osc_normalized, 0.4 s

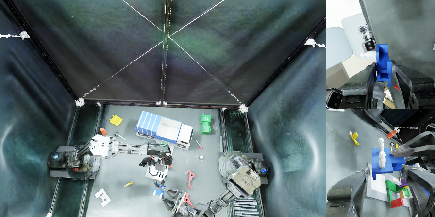R -168 -26 136, 49 85 -20, 65 -20 73, 49. L -135 1 144, -65 20 -73, 69 -25 -68, 23. Camera -218 11 1257, 44 -2 -90, 3 -100 3

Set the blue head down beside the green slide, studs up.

[0.000, -0.001, -0.003, 0.000, 0.000, 0.000, -0.56, 0.000, 0.000, 0.000, 0.000, 0.000, 0.000, 1.00]
